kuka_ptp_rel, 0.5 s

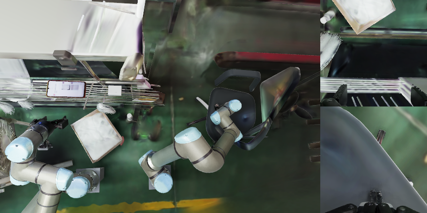R joints 34 -60 97 -131 -90 -1, 465 -706 418, 4 -4 -100, 82 58 0, 1. L joints 72 -127 111 -104 -82 -14, 375 311 817, 50 0 -86, 1 100 0, 87. Camera 232 -97 1800, 20 -12 -97, -3 -99 11

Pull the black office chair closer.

R: PTP_REL {A1 -0.17, A2 0.61, A3 -0.50, A4 -0.12, A5 0.01, A6 -0.17}
R: GRIP(0.5)
